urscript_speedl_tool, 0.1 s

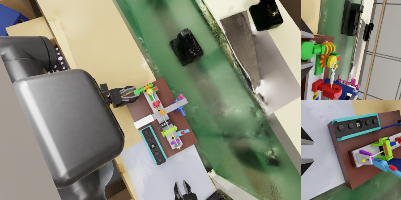R 131 823 -226, -9 81 58, 99 0 15, 25. L -78 878 193, 92 22 32, 36 -20 -91, 41. Camera 973, 0 98 18, 100 0 0

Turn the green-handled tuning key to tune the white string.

speedl(in_tool([0.000, 0.000, 0.000, 0.00, 0.00, 0.00]), a=5) # right
rq_move(197) # right
speedl(in_tool([-0.006, -0.004, -0.005, -0.01, 0.00, -1.94]), a=5) # left
rq_move(159) # left
